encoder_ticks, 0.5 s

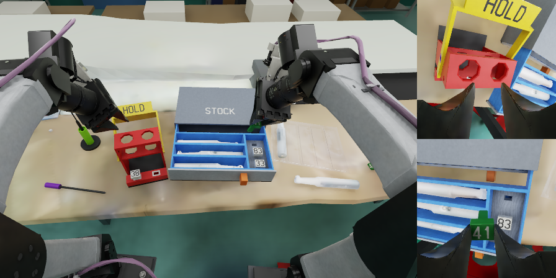R joints 13 88 87 -55 -9 12, 344 -115 219, 50 27 -82, 14 -96 -24, 26. L joints 14 74 73 -54 14 -30, 306 245 218, 60 -10 -80, 48 -75 46, 31. Camera -69 -6 628, 64 3 -77, 7 -100 2
2193,3048,3034,1422,1947,2180,26,2204,2885,2874,1434,2208,1710,31

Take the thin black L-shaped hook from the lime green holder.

2225,3192,3115,1346,2096,2185,0,2245,2820,2690,1645,1998,1784,32
